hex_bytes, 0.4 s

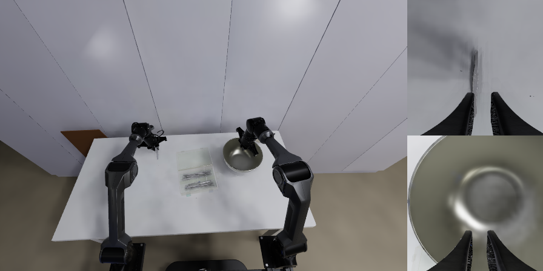R 195 769 533, -5 98 18, 46 18 -87, 13. L -288 859 596, 6 99 12, 96 -9 25, 14. Camera 913, -1 78 62, 100 1 0

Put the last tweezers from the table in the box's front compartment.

800800800800800800E217F27FF8148067EA835DE9
